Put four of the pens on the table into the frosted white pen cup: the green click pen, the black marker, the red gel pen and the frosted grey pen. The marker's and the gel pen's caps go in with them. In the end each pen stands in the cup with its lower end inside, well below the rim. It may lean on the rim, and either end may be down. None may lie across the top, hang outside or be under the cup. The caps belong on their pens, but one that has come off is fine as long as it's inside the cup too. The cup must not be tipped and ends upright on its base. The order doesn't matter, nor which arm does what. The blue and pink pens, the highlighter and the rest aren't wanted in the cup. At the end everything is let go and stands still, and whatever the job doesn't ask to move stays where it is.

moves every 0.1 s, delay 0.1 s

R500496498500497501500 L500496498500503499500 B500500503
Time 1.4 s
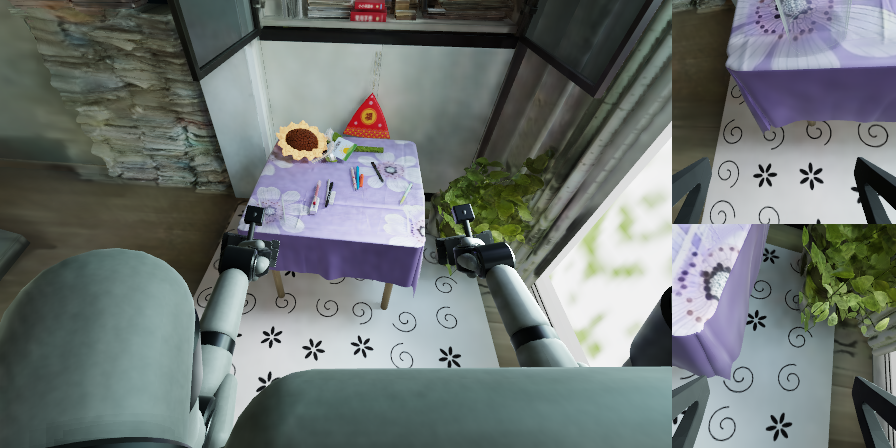C546 R589658386512568573598479503089e580603269 L450658384486567573597523498089e459603268

R499492496501495502500 L500493495499505499500
R500483490502489503491 L500484489499511498491
R499481483501484505491 L501481482498516497491
R501480477500482505488 L499480477498518497488
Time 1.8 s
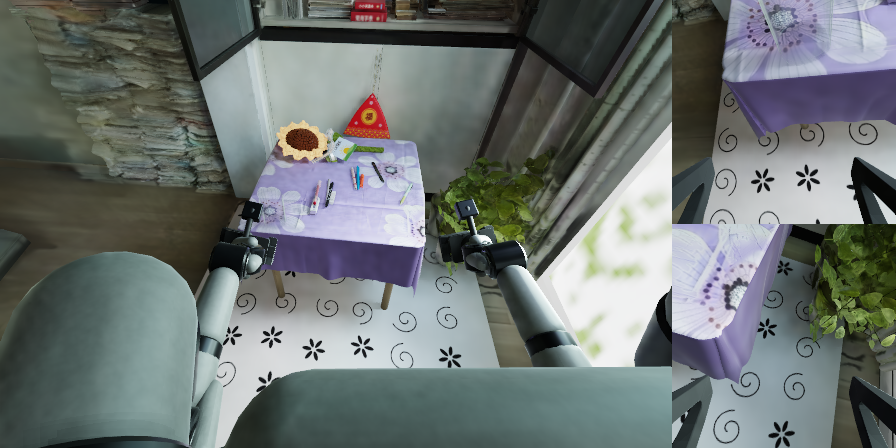C546 R587653385504566575598481511085e583603266 L451653384493567574597521490085e456603265

R503480476501482505493 L498481475498518497493
R499482474501481506489 L501484473498518497490
R498484473501481506493 L503485472498519497494
R496485472501481505490 L505486471498520497491
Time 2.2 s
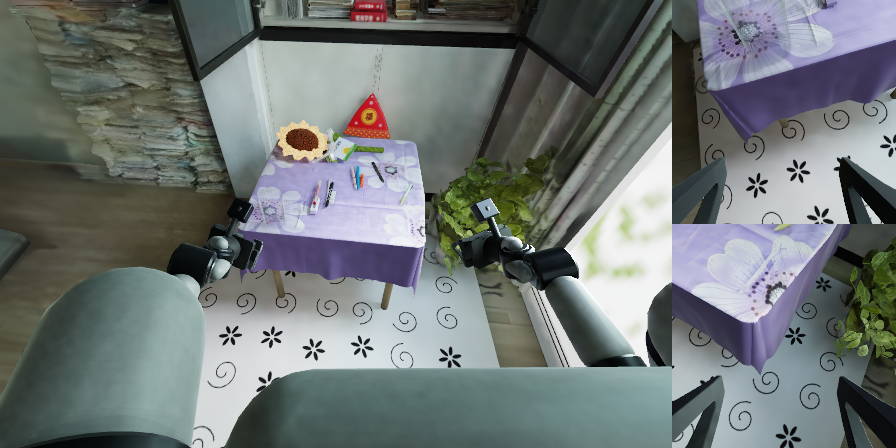C546 R587644376479564574593489536070e597599255 L451644375515567572593517466070e442598255

R496486471502481505494 L504487471498519497494
R495487470502481506491 L505488471498519497491
R496488470501481506494 L506488470498519496494
R494486470501481506491 L507487470498520496491
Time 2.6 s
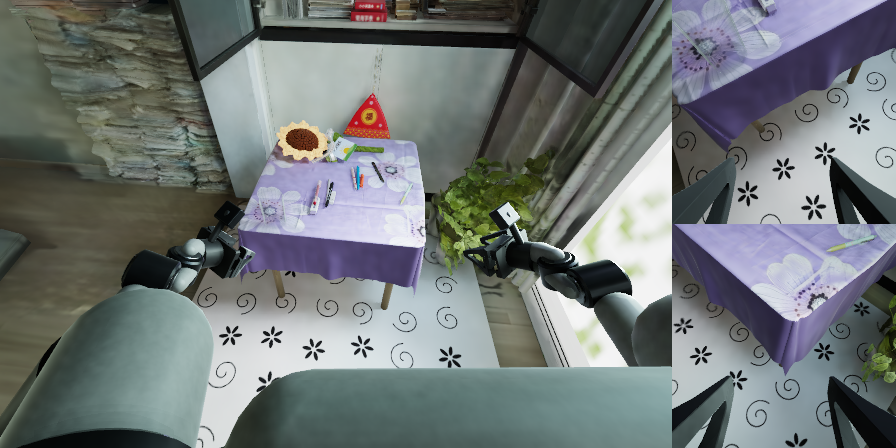C546 R585636364452558566579495561057e606594244 L452636363539567563579511440056e431591246

R495485471501481506494 L507487470498520497494
R495485471501481506491 L507488470497519497491
R496486471501481506494 L507488470497519496495
R497486472502481506490 L508487470498520496491
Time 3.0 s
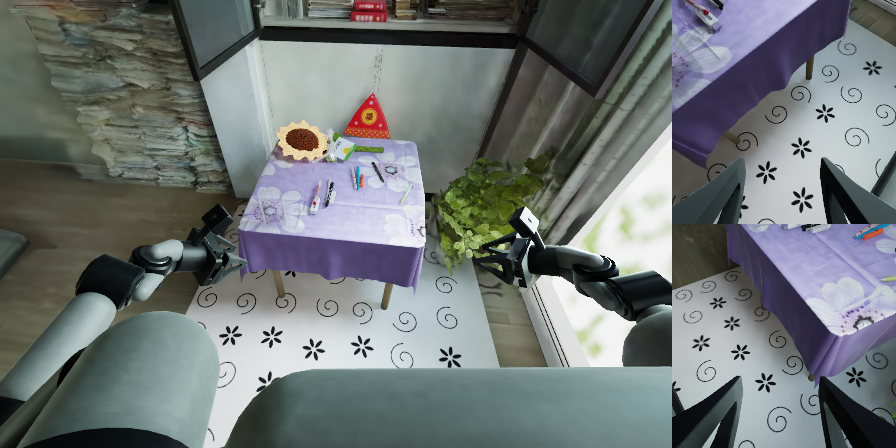C546 R583629353431552551559498581045e611590238 L454629353557566549561507421045e425585239

R497486472502482506494 L507487470498519496494
R497485472501482506491 L505487470498519496491
R497484471501481506494 L505487470498519496495
R499484472502482506490 L503487471498518496491
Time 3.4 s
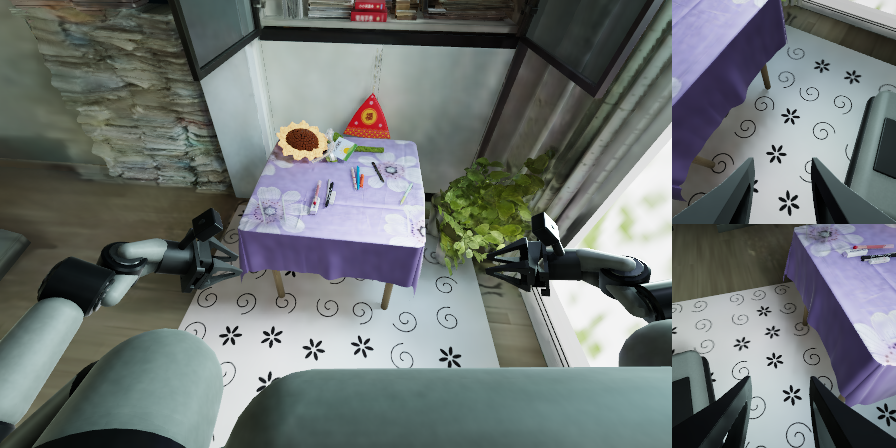C546 R581622342416544531535500594034e612587236 L457622341572563530536504407033e423582235

R499484473502482506494 L503487471498518496494
R500492484501490504500 L501493483498511497500
R501497496500497501500e505495501 L500499495499503499500
Re504495501
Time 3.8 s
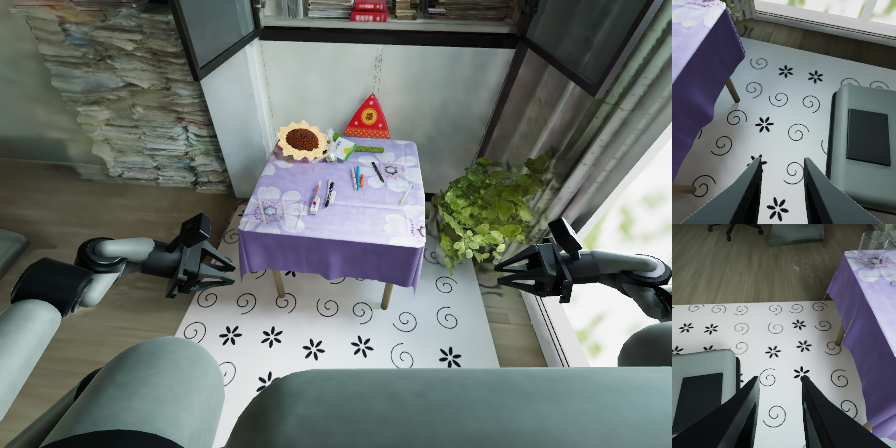C546 R580618333409538515516500599026e614586236 L458618333578561515518501402026e423580234

hold
hold
hold
B505499500
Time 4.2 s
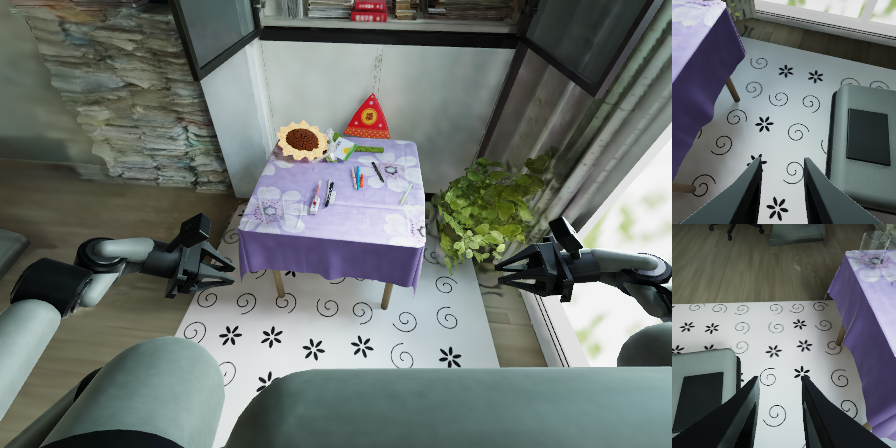C546 R580617333409539514516500599026e614585236 L458618333578561515518501402026e423580234

B510499500
B515498500
B518498500
B519497501
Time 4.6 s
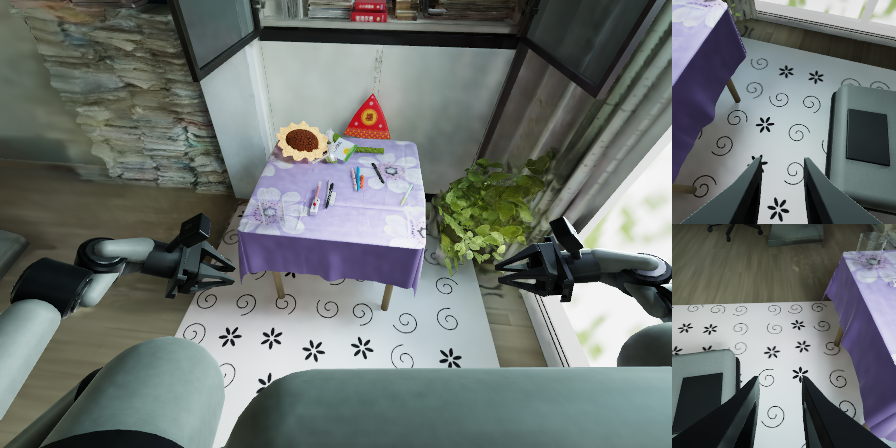C546 R575616332409538515516500599026e610584234 L453617331578560515518501402026e418579232

B520497500
B520497500
B520497500
B520496500
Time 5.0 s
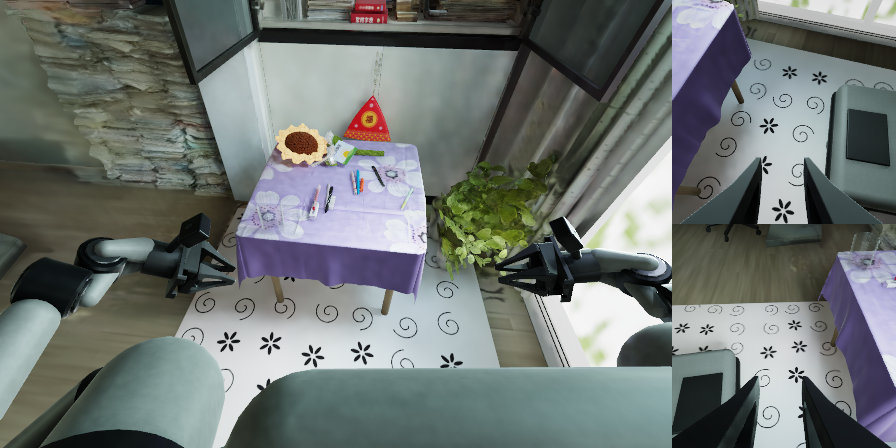C546 R580618333409538514516500599026e614585236 L457619333578560515518501402026e422581234

B520496500
B519496500
B519497500
B519497500
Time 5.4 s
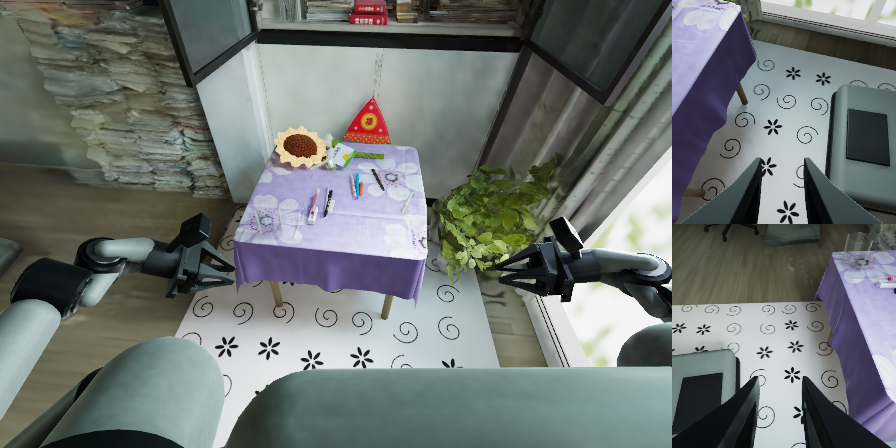C545 R577614331409538516518500598026e609582233 L454615333578560514517501401026e417577235

B519497500
B520497500
B520497500
B520497500
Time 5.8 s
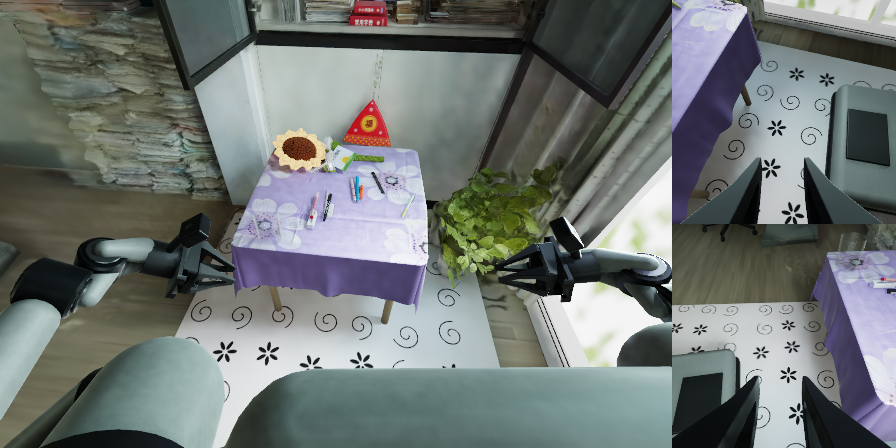C547 R572619334409538515516500599026e606586237 L450619334578560515518501402026e414582235

B520496500
B520496500
B520496500
B520497500
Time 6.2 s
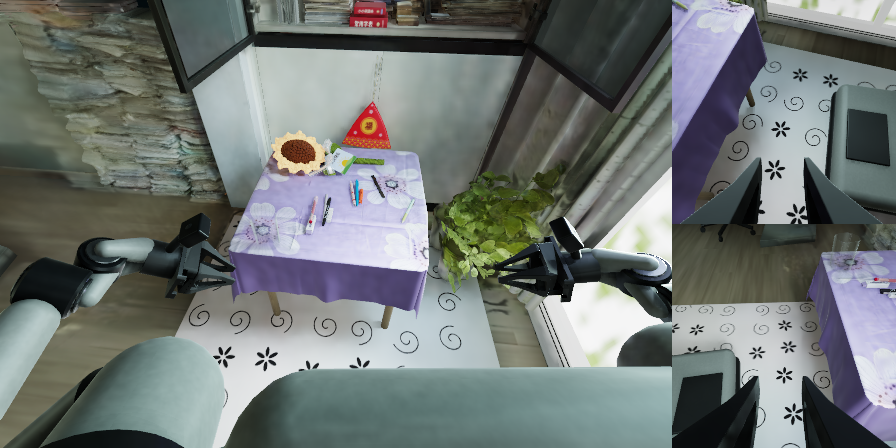C545 R576616332409538515516500599026e610583235 L454616332578560515518501402026e418579233

B519497500
B519497500
B519497500
B519497500
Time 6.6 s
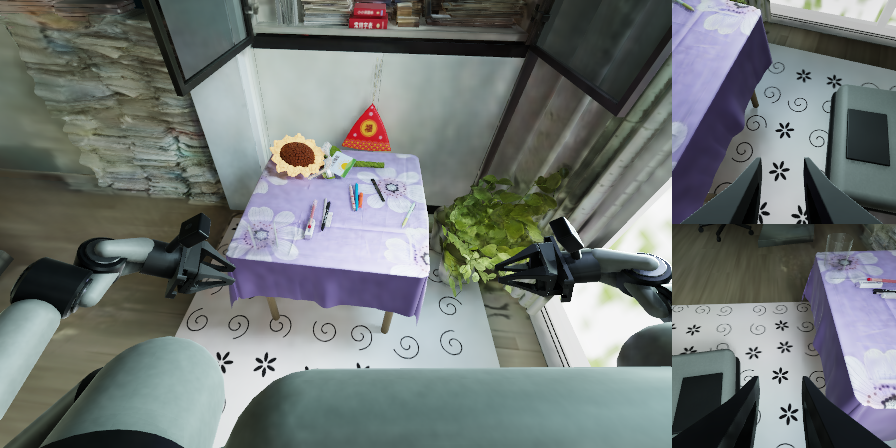C545 R573618333409538514515500599026e608585237 L450618332578560516519501402026e416581232

B520496500
B520496500
B520496500
B520497500
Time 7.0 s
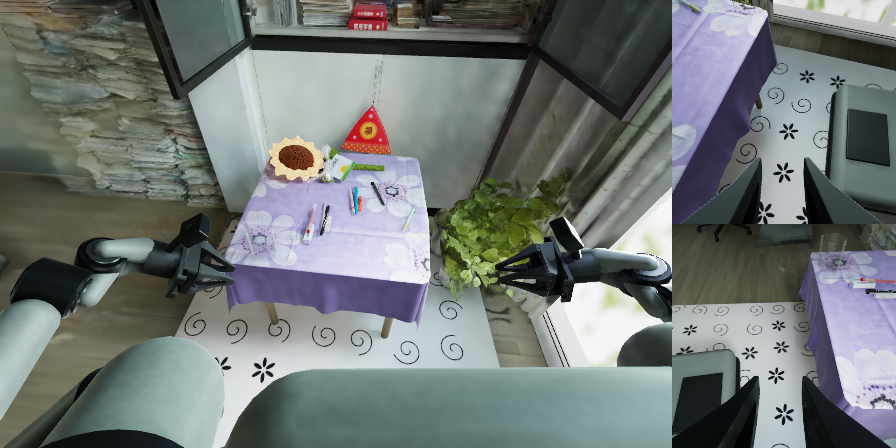C546 R573622333409538513514500599026e609589237 L451622331578560516520501402026e417585232

B520497500
B519497500
B519497500
B519497500
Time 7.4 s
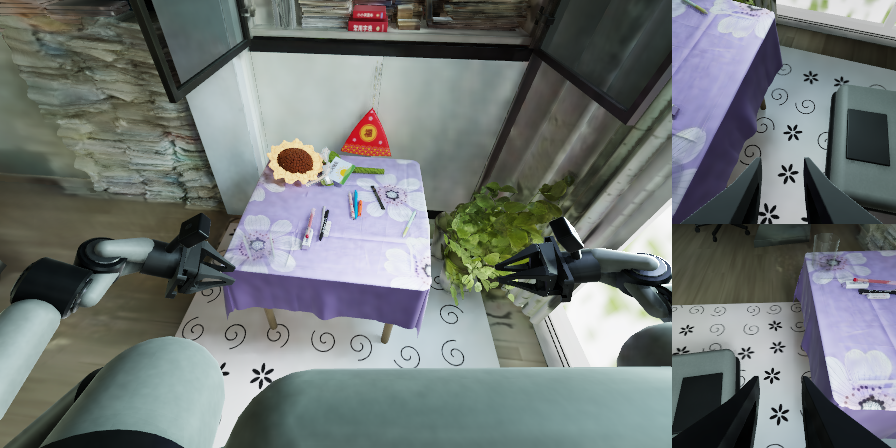C546 R576618331409538515516500599026e610585234 L453618331578560515518501402026e418580232

B520497500
B520496500
B520496500
B520496500
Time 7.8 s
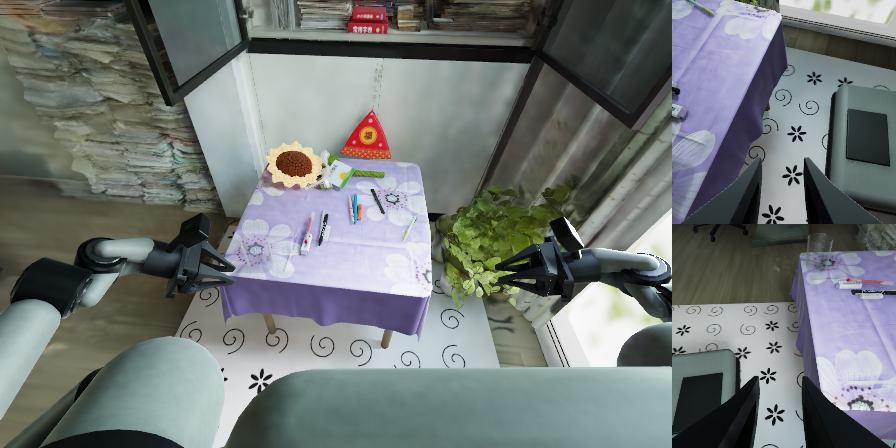C546 R572617332409538515516500599026e606584235 L449617332578560515518501402026e414580233

B520497500
B519497500
B519497501
B519497500
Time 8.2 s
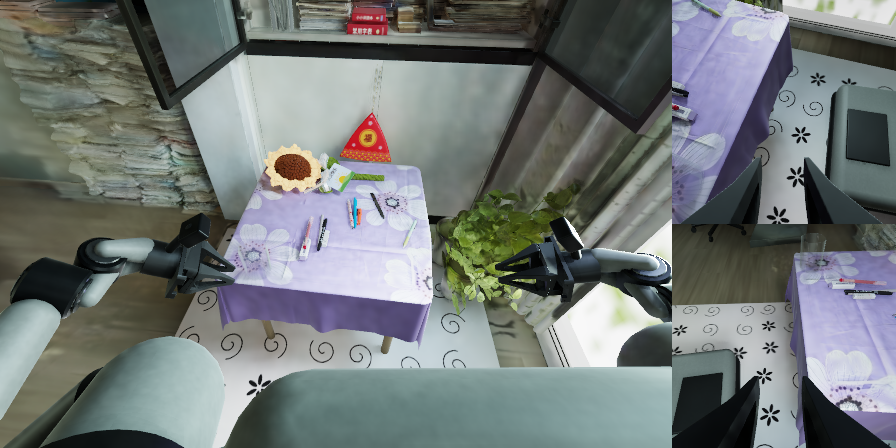C546 R576618333409538514515500599026e611585236 L454618332578560516519501402026e419580233

B520497500
B520497500
B520496500
B520496500
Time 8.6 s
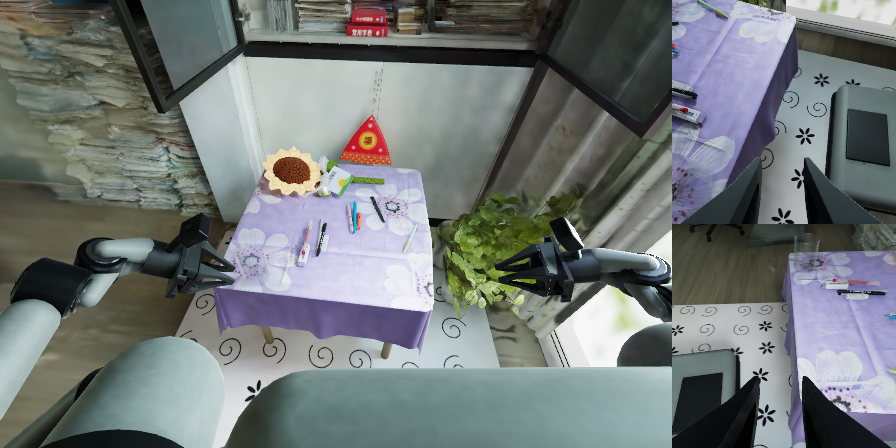C545 R575617334409538514515500599026e610584237 L452617332578560516519501402026e418580233

B519496500
B519497500
B519497500
B520497500
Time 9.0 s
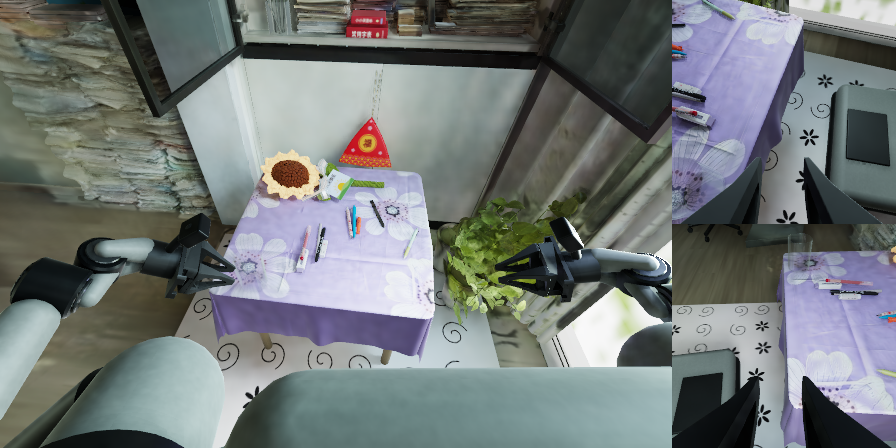C546 R576617332409538513515500599026e612584236 L454617330578560516520501402026e420580231

B520497500
B520497500
B520497500
B520496500
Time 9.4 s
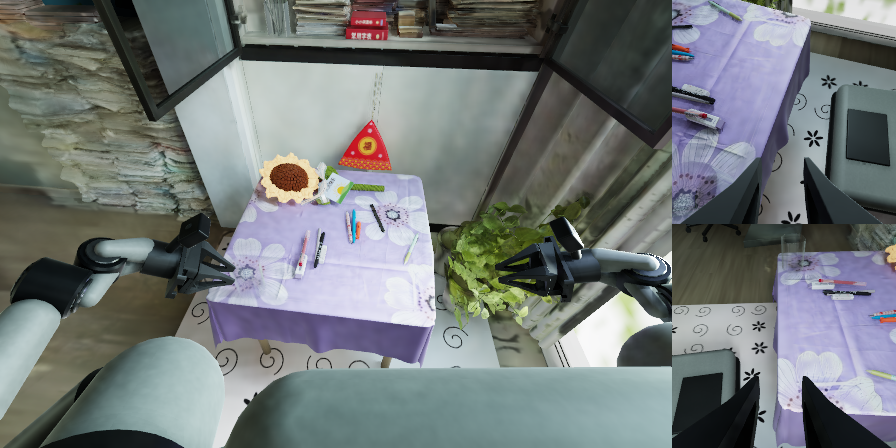C546 R574617334409538513514500599026e610584237 L452617332578560516520501402026e418580232

B519496500
B519496500
B519497500
B520497500
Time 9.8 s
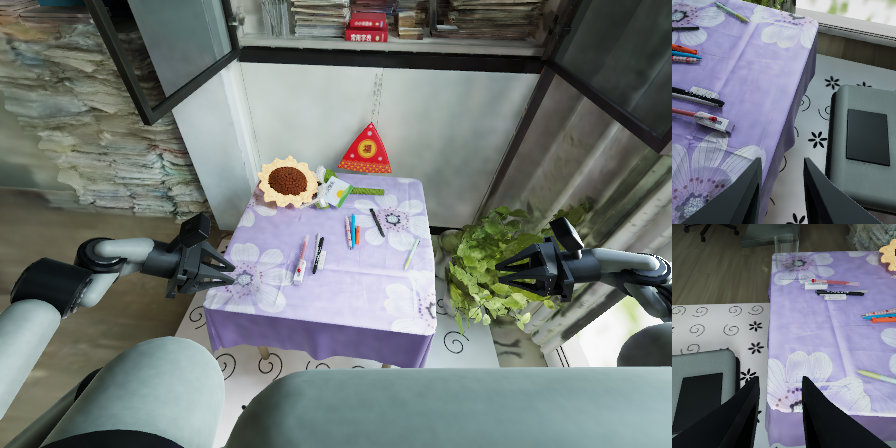C546 R575618331409538514515500599026e609585234 L452618330578560516519501402026e417580231

B520497500
B520497500
B520496500
B520496500
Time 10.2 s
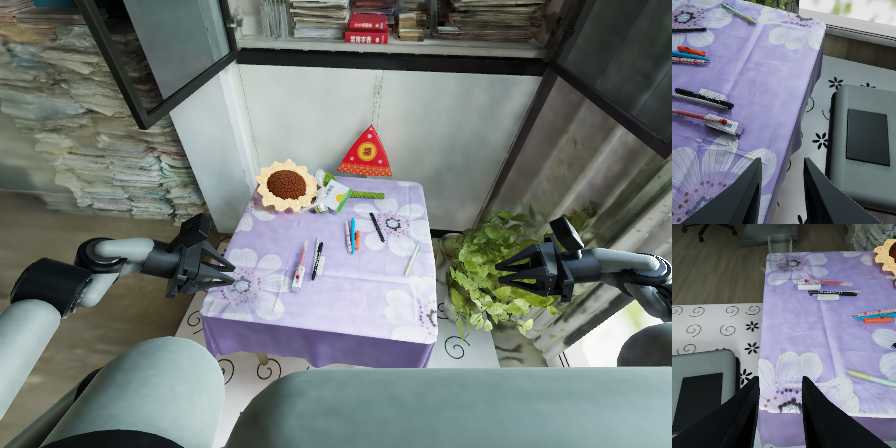C546 R575618334408538513514500599026e611585238 L453618331578560517520501402026e419581232

B519496500
B519497500
B519497500
B519497500
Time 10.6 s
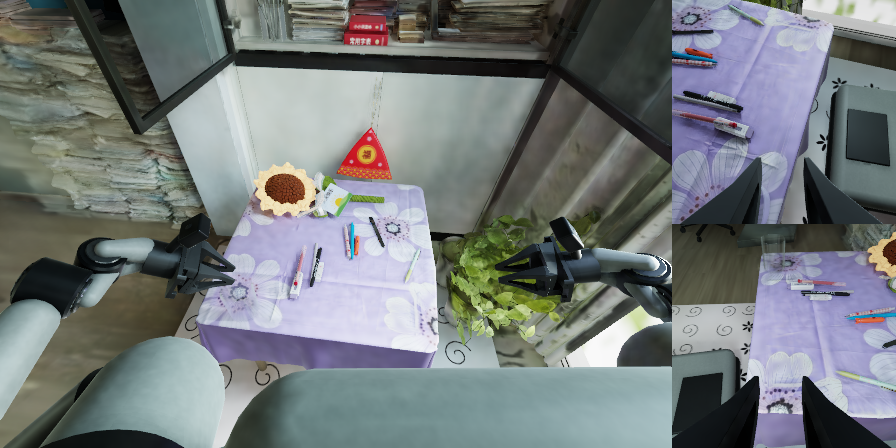C546 R575617331409538515516500599026e609584234 L452617331578560515518501402026e417579232

B520497500
B520497500
B520497500
B520497500
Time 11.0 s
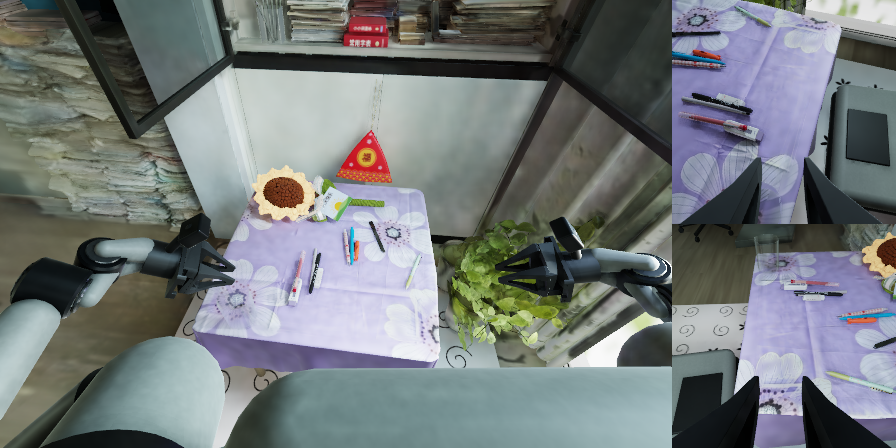C546 R575619331409538514515500599026e610586234 L452619330578560516519501402026e418582231

B520496500
B520496500
B519496500
B519497500
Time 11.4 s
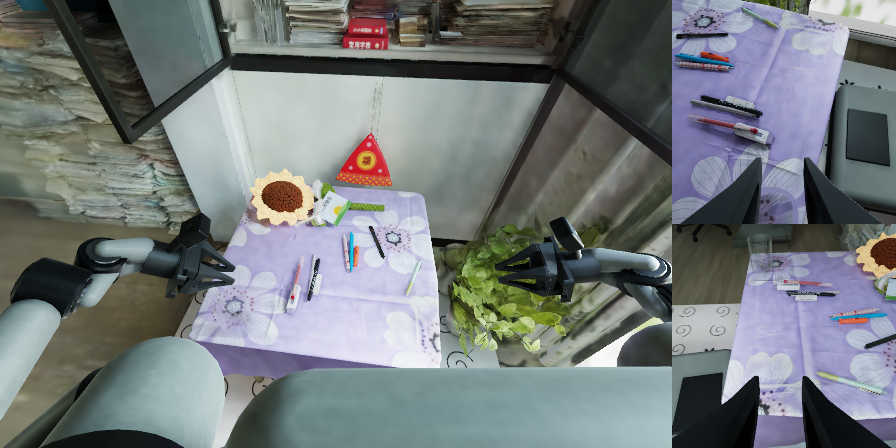C546 R573616332409538515516500599026e608583235 L451616331578560515518501402026e416579232

B519497500
B520497500
B520497500
B520497500
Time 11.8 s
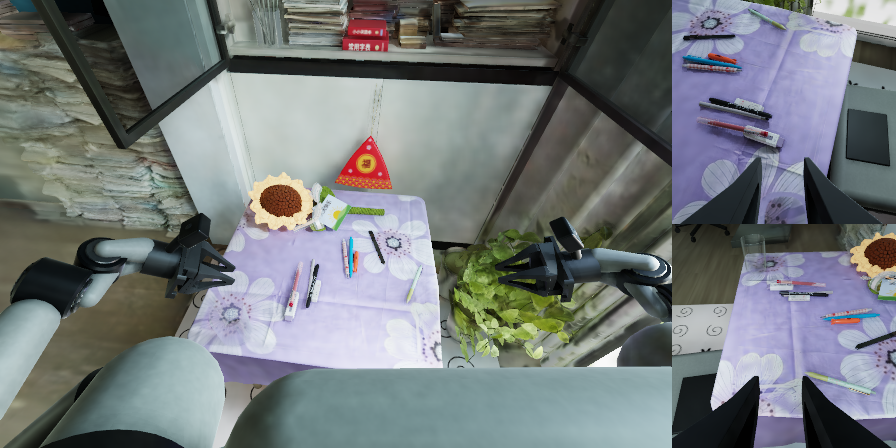C545 R574617332409538516517500599026e607584234 L451617333578560514517501401026e415579234

B520496500
B519496500
B519496500
B519497500
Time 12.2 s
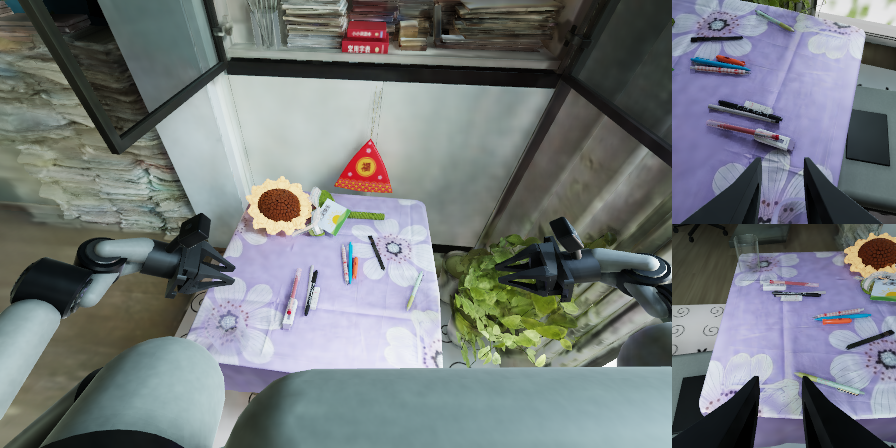C546 R577616331409538514516500599026e612583234 L455617331578560515519501402026e420579231

B520497500
B520497500
B520497500
B520497500
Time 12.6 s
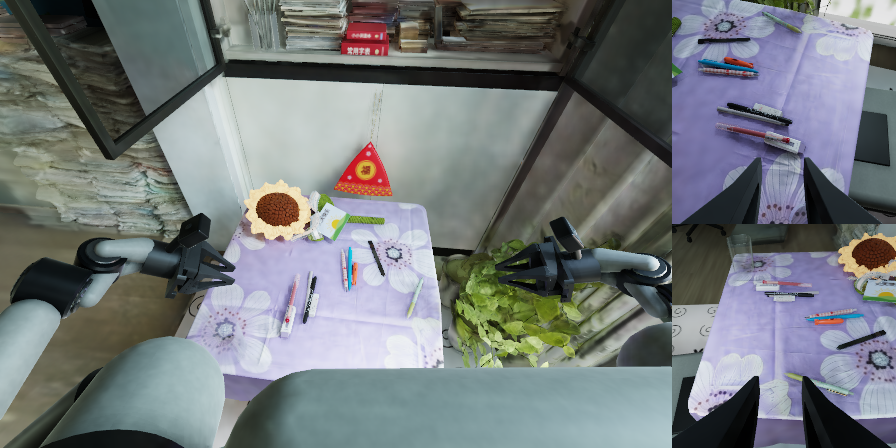C546 R575619330409538514516500599026e610586233 L452619329578560516519501402026e417581230

B520497500
B520496500
B519496500
B514497500
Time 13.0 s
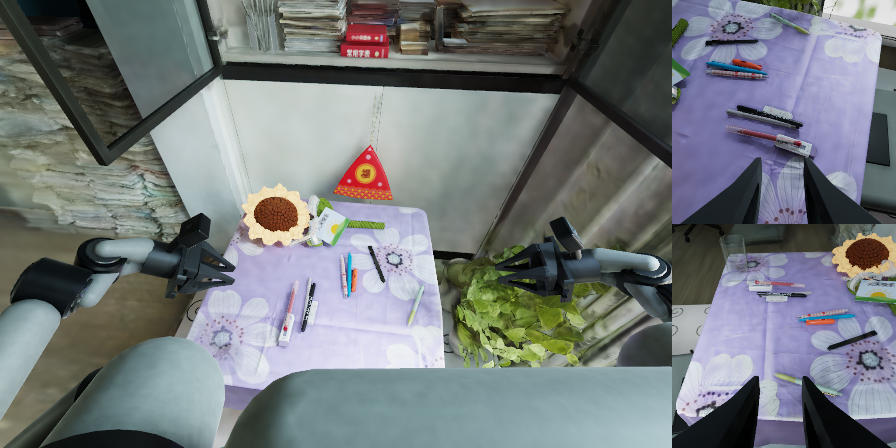C546 R576617334408538513514500599026e612584238 L453617332578560517520501402026e420580232

B509498500
B505498500
hold
hold
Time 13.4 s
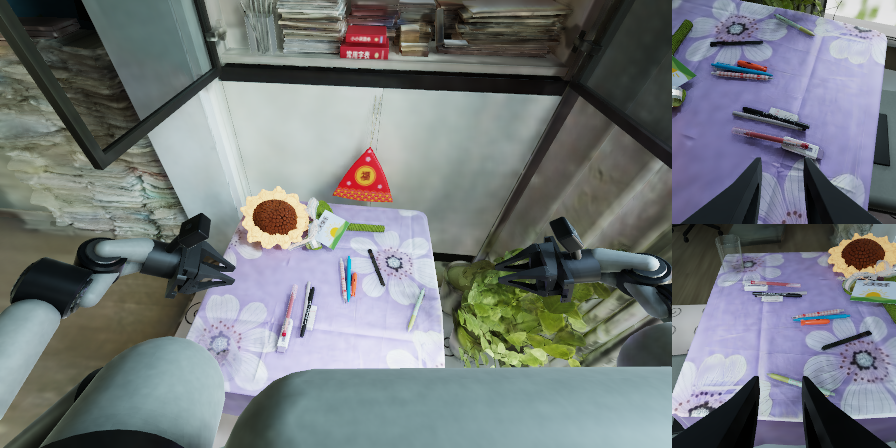C546 R577620332409538514515500599026e611587235 L454620331578560516519501402026e419582232

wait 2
L500500500501503501500
L500500499502505502500
L500502499503510505500
L500501501506514508500
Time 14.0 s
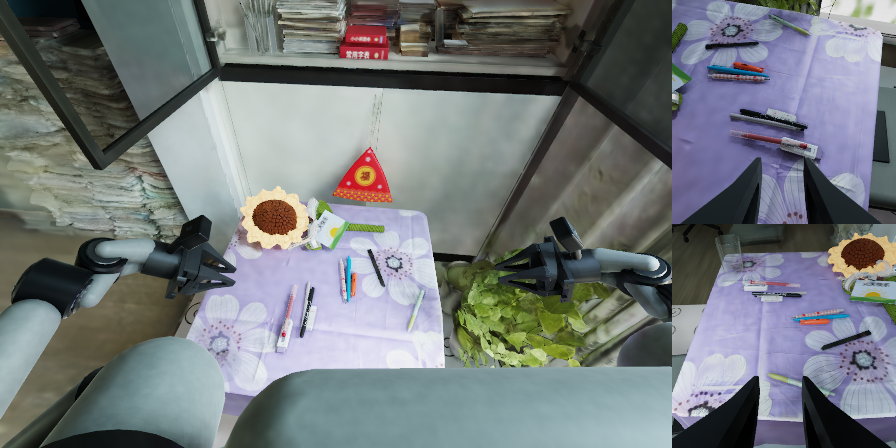C546 R577620332409538514515500599026e611587235 L454620330578560514516502401026e419582232

L501501503507516509500e485479520
L502501504507517509500e484475522
L502503505507516509500
L503502507508516509500
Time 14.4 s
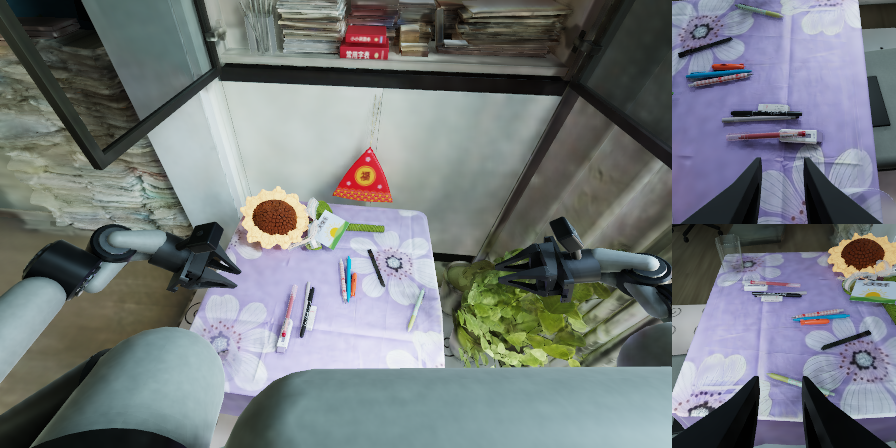C546 R577620332409538514515500599026e611587235 L456622330573569500490511401026e414575240

L504502508509516509500
L504501509509516509500
L504501511509516508500e495480526
L505501511509516508500e499487524
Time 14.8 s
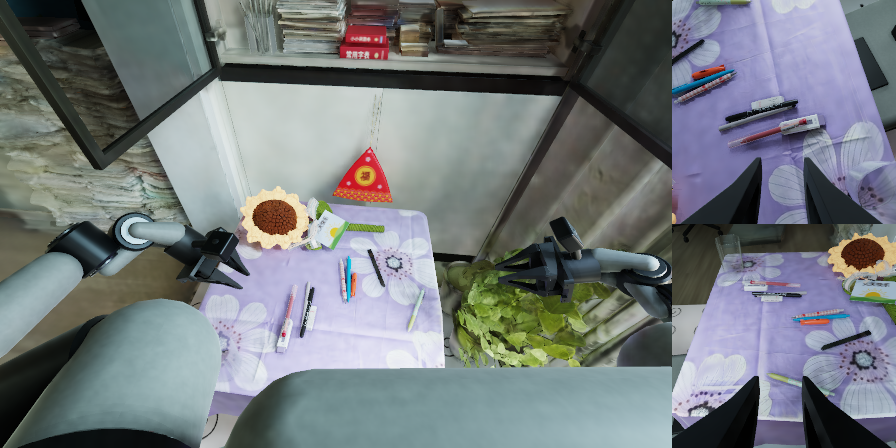C546 R577620332409538514515500599026e611587235 L459625330564576490465517408026e412569248

L505500512510516509500
L508500513510516508500
L510504510509516508500
L510506509508516507500e507503519
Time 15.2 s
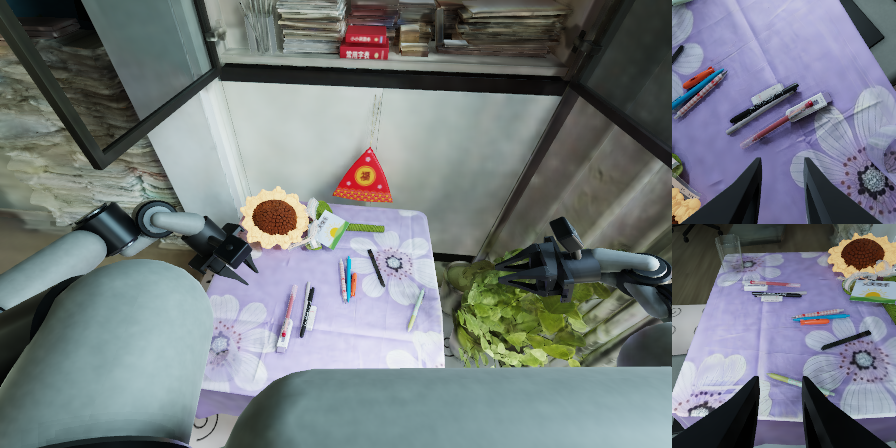C546 R577620332409538514515500599026e611587235 L461626333553584487445522419026e413568255

L510508509508517507500e507499521
L508505512509516508500
L510504513509516508500
L510508510508517508500
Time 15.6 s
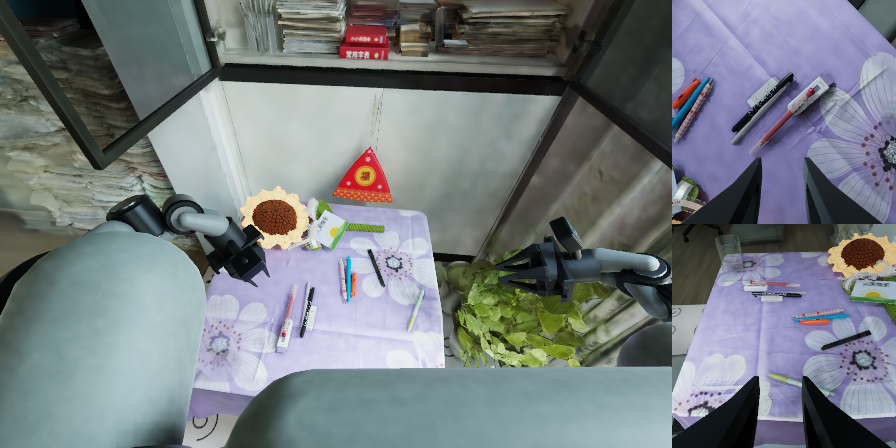C546 R577620332409538514515500599026e611587235 L465631336538591485424522439026e416570263

L511511507508517507500e508497520
L510511508508516508500e507492520
L508508511509516508500
L508507514509516507500
